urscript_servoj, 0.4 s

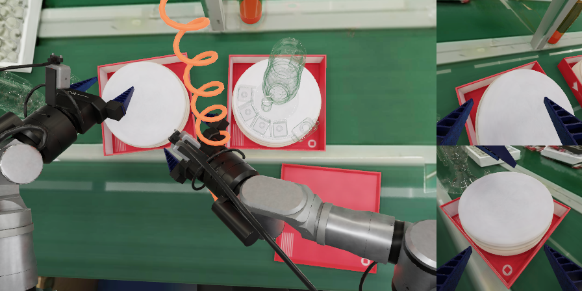R joints -56 -18 80 -79 10 28 -23, 425 174 87, 56 69 -46, 80 -60 6, 103. L joints -18 37 9 -82 66 53 116, 525 322 138, 72 -36 -59, -29 -93 22, 102. Camera 306 7 852, 12 10 -99, 2 -99 -10
servoj([-0.9778, -0.3142, 1.3906, -1.3709, 0.1768, 0.4832, -0.4062]) # right
rq_move(0) # right
servoj([-0.3216, 0.6383, 0.1522, -1.4256, 1.1532, 0.9269, 2.0252]) # left
rq_move(3) # left

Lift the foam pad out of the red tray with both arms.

servoj([-0.9675, -0.2297, 1.3824, -1.1989, 0.2070, 0.3974, -0.3953]) # right
servoj([-0.3475, 0.6006, 0.1352, -1.2938, 1.1937, 0.8836, 2.1345]) # left
rq_move(0) # left
